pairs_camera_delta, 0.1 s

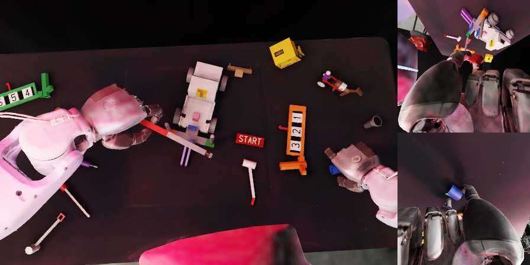R 374 95 923, 18 16 97, 23 95 -20, 43, tips -55 -62 201, -51 -115 201, -28 -75 101, -8 -76 93, 11 -84 84. L -98 -14 731, 37 16 91, 44 -90 -2, 11, tips -44 86 191, -43 104 190, -28 79 97, -7 80 91, 12 87 82. Camera 946, 0 -20 -98

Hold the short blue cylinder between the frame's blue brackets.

R: position x=+1 y=+1 z=+3 rotation rx=-0.1 ry=-0.5 rz=+0.1 grip=+2 thumb thumb_x=+0 thumb_y=+0 thumb_z=+0 index index_x=+0 index_y=+0 index_z=+0 | L: position x=+0 y=+0 z=+0 rotation rx=-0.1 ry=+0.0 rz=+0.0 grip=-11 thumb thumb_x=+0 thumb_y=+0 thumb_z=+0 index index_x=+0 index_y=+0 index_z=+0 middle middle_x=+0 middle_y=+0 middle_z=+0 ring ring_x=+0 ring_y=+0 ring_z=+0
